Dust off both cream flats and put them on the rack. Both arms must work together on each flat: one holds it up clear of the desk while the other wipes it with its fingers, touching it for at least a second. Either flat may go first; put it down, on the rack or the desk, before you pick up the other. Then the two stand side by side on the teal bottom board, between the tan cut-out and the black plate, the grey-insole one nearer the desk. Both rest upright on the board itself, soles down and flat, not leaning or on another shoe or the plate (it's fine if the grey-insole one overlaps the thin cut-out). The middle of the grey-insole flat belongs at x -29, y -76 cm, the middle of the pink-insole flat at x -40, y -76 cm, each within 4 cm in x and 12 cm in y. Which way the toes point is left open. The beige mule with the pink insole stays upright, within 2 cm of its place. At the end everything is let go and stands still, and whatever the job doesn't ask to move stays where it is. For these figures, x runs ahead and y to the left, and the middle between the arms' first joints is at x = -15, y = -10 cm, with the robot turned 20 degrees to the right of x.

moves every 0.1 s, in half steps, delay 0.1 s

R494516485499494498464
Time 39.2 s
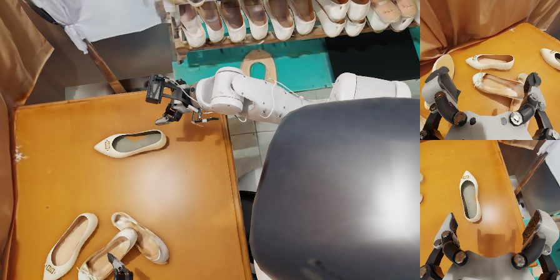C575 R462712330421560510512499599121e585705314 L429706212413526543544501590120e558697160

R490532472499486498464
R482554453501478496475
R478570444500472492493
R477572440500472492500
R477562448500476494500
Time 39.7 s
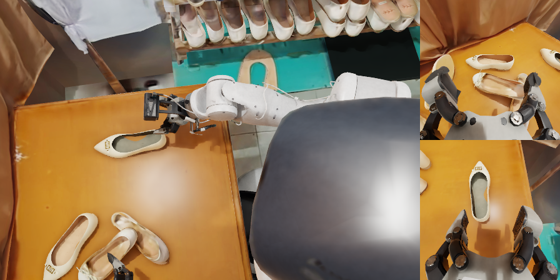C575 R458724320422563496494499600085e584705315 L429706212413526543544501590120e558697160

R484550459499480496500
R487538470499484496500
R492520486501492498500
R495504495
hold
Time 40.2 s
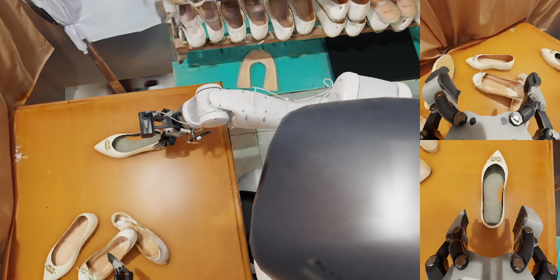C575 R455733312426565486481499598085e580705316 L429706212413526543544501590120e558697160

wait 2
R492520500
R483542499
R482562495
R481570493
R488558495
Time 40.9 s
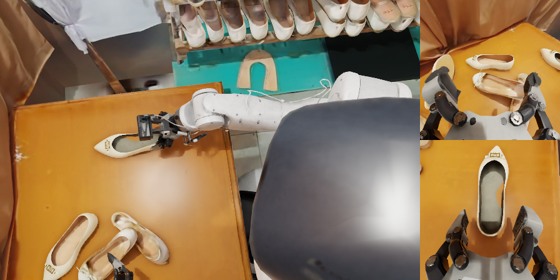C575 R452742312425565487481499598085e578705316 L429706212413526543544501590120e558697160

R495540495
R497516497498500501460
R501504496498500501460
R499500498500500500460
R500500500500500500460
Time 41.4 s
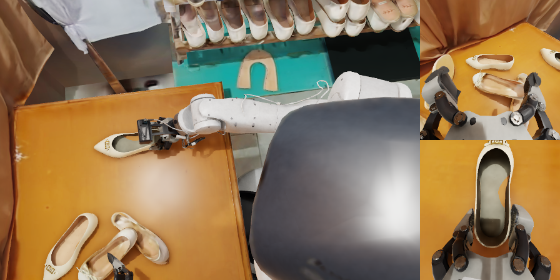C575 R451748311425565486481499598060e577706315 L429706212413526543544501590120e558697160

R500500500500500500460
R500500500500500500460
hold
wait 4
R500472500 L504504528503504503460
R500446500 L507508554504510505460
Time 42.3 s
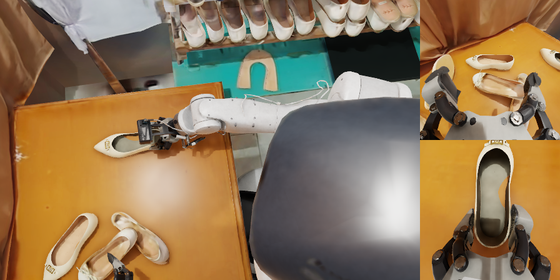C575 R451748311426565486481499598059e576706315 L429706213413525543545501590115e557697161

R494406493499496502490 L512514592507516509460
R488382489501490502490 L514516615510520512460
R470370469502474506490 L518520634512522511460
R459374449502462506490 L516522637510522512460
R458396448501460504490 L517520641510524514460
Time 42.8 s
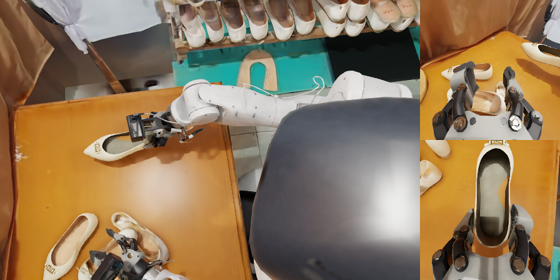C575 R449726306429566476468500595059e570705318 L432709238419514557557500582041e553700167

R459412449501464504490 L519520640510524514466
R467440464501472502490 L517520626510522512482
R473452470499478504490 L514516615509520510500
R485474485501488502490e476482526 L510514585506514507500
R494488493e493486527 L509510566504510505500
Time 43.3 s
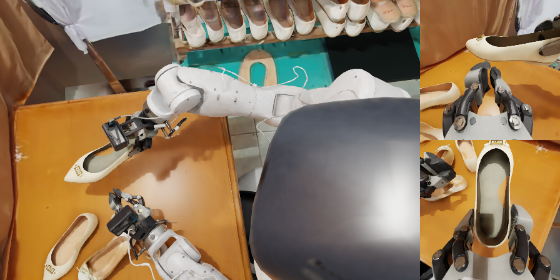C575 R442709296436565458445499583059e554700324 L436713268430500571571501570000e544702177

L504506536501506504500
L500500515
hold
hold
hold
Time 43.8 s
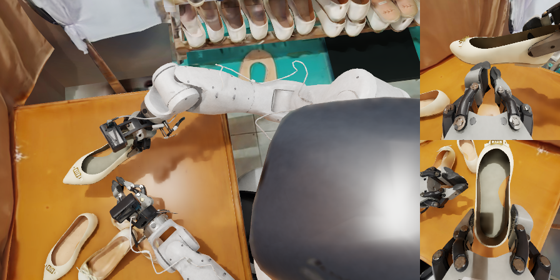C575 R441709295437565458444499583059e553699326 L437714274432498574574502568000e541703181

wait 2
L496500524
L493500548501498498500
L489498543
L485498521
L471500494
L461500480
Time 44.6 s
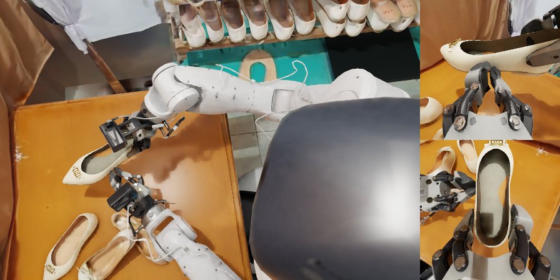C575 R441708295437565458444499583059e553699327 L434714281432498573573501568000e537703186

L450500471
R503504497 L447498467
R503504497 L454494476
R503504497 L459494480
R503504497 L477494492
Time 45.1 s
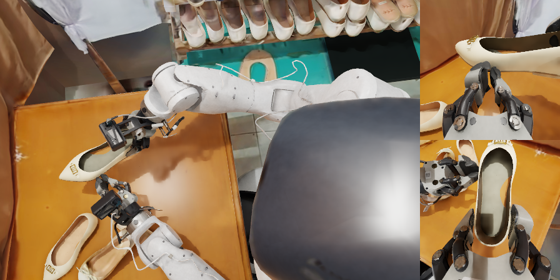C575 R441708296436565458444499583060e553699327 L424715276432499574574500568000e531702185

R503504497 L489496497
R503504497 L501496504
R501504498 L508494506
L513494511
L516494514
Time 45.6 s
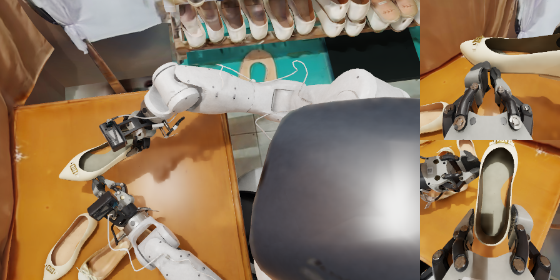C575 R441708296437565458444499583059e553699327 L423715275431499573573501569000e530702185

L521492517
L523492521
L523494521
L523494521
L523494521
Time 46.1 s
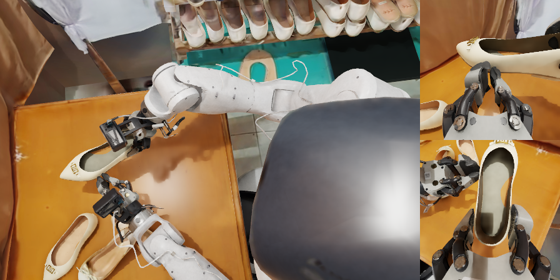C575 R441709296437565458444499583059e553699327 L426715277431499572572501569000e533702186

L523492521
L523492521
L521494521
L521494521
L523494521
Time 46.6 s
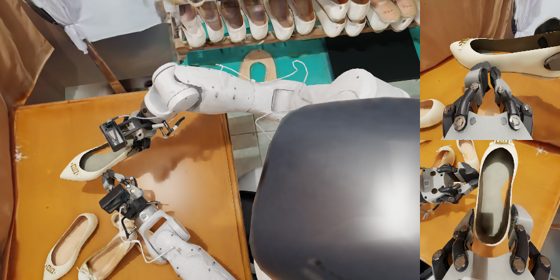C575 R441709296437565458444499583059e553699327 L430715280431499572572501569000e535702187

L523494521
L520494519
L533492493
L548492465
R499500504 L534500467
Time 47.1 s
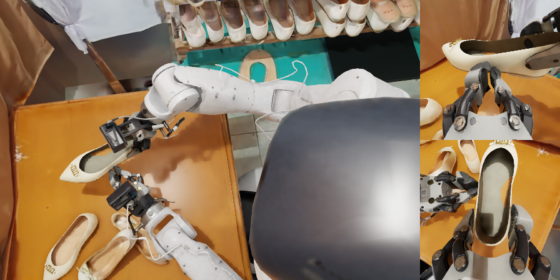C575 R441709294437565457443499582059e553699327 L437713279432497573573501568000e539703186

R500498508 L512506484
R500498506
R500500506
R500502506
R499502504
R499502504
R499502504
R499500504
R501500504
R501500504
hold
R499500504
R499500504
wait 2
R523508516500506500490 L512498476500498500500
R546516531500512500490 L523494450499494498500
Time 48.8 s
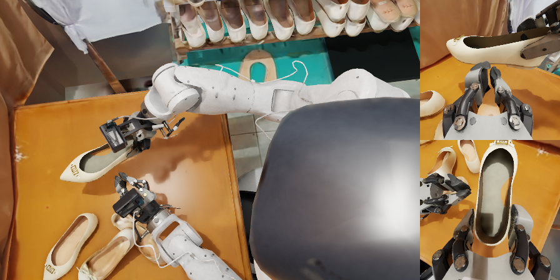C575 R442708295436565458444499583059e556699327 L439714277432498573573500568000e543702181

R576528547500516500490 L535494419497492497500
R595534556500520500490 L541490405497490497500
R610542566499522498490e642494516 L546490398495488497500
R617544567499524498490e650482509 L548490399495488497500
R620544570499524498490 L548490399496488495500
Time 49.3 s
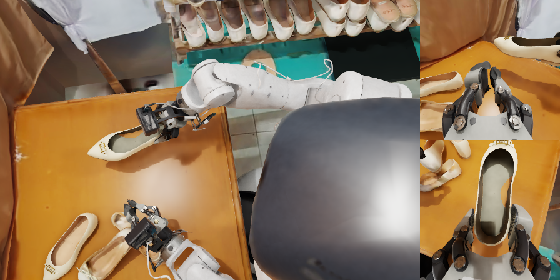C575 R462715309430564469459499591059e581700328 L448711256426501567567501574000e558699168

R623544565499524496490 L546492398496488495500
R624544564499526496490 L544492400495488497500
R626542562499528498490 L545492402495488497500
R630540556499528496490 L536492423497492497500
R634538553499528496490 L529494440497494497500
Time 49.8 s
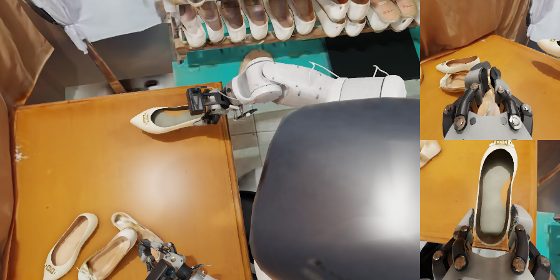C575 R490724326424564485481500598059e615690320 L459709232420505560560501580000e574688155

R635534549499530496490 L514498469
R636534546499532496490 L505500488
R637530542499532496490
R640530539499532496490
R641528535499534496490
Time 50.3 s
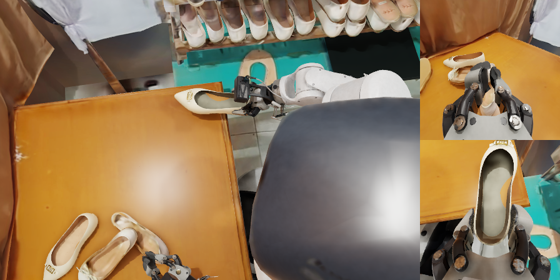C575 R525731339423563507509500600059e636669294 L461708226419507558558501581000e578683151

R643528534499536496490
R640532533499536496490
R638538533499538496490
R633550535499542498490e479482427
R629558538499546498490e475502441
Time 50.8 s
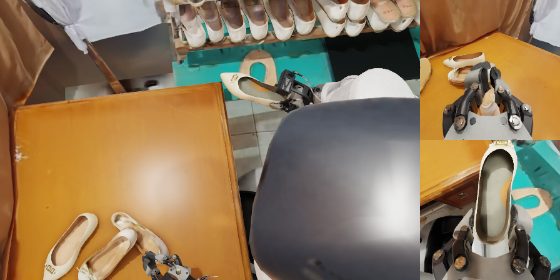C575 R555738347429564529537500593059e638656276 L461708226419507558558501581000e578683151

R609574538498550499490
R587586535498550501490
R557590538499550502490
R539590543501552502490e475564507
R522578554501550502490e475566522
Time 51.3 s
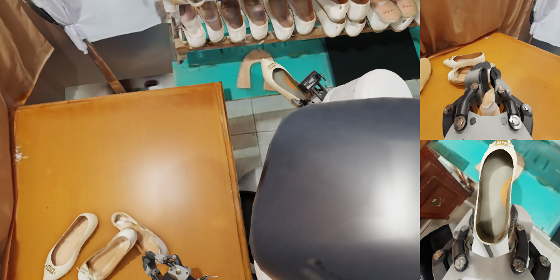C575 R579758358449565557574499567059e631664267 L461708226419507558558501581000e578683151

R513568561498546501490
R502550579499548502490
R497538590501550504490
R490538595503542503490e457576552
R489546593501534502490e456572565
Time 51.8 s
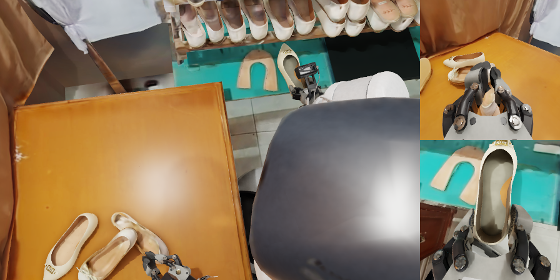C575 R583772376478565573596500529059e622682273 L461708226419507558558501581000e578683151

R487548572500516500490
R488544553501506502490
R496530530
R499516519
R498506507
